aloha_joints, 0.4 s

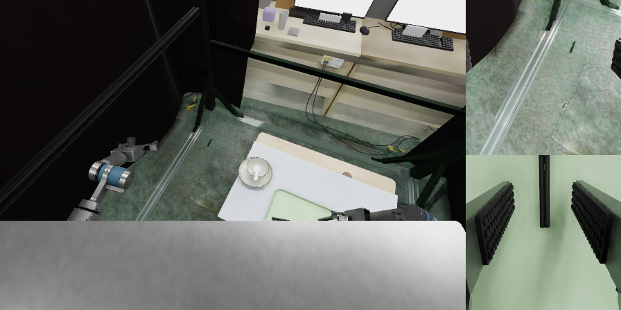R joints 106 -39 -136 -60 98 53 -101, 245 -417 44, 8 45 -89, 99 -17 0, 41. L joints -81 -91 104 -101 17 46 -19, 578 391 227, 74 1 -67, 0 -100 0, 92. Torso joints 166. Base. Camera 54 -1 1002, 51 -1 -86, 0 -100 1
[-1.413, -1.589, 1.808, -1.757, 0.300, 0.802, -0.328, 0.99, 1.842, -0.683, -2.369, -1.051, 1.709, 0.926, -1.760, 0.44, 0.166, 0.000, 0.000, 0.000]

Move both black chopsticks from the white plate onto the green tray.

[-1.413, -1.589, 1.808, -1.757, 0.300, 0.802, -0.328, 0.99, 1.809, -0.545, -2.320, -1.206, 1.744, 0.976, -1.695, 0.93, 0.166, 0.000, 0.000, 0.000]
